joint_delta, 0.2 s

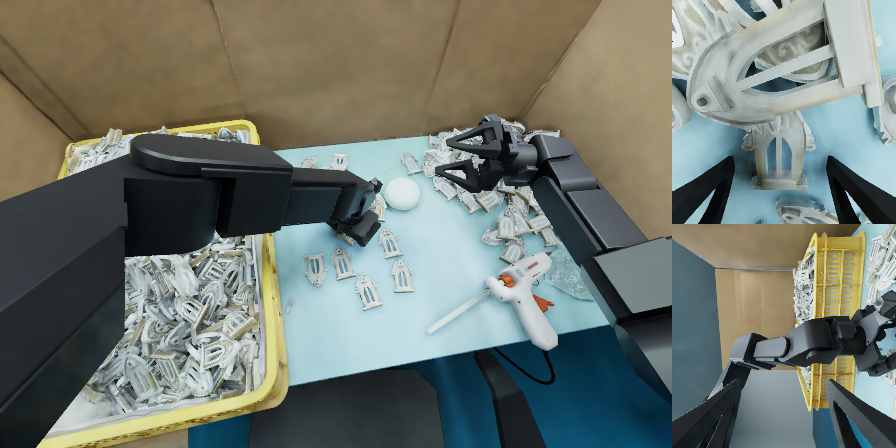R joints -26 27 20 -65 -122 6 81, 580 -167 243, 8 100 -1, 0 -1 -100, 66. L joints 56 -2 -107 52 85 20 -54, 554 -4 12, -1 0 -100, -60 -80 0, 73. Torso joints 17. Base. Camera 218 25 635, 50 0 -86, 0 -100 -1

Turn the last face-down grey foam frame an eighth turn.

R500500500500500500500501 L500500500499499500501460 B500500500
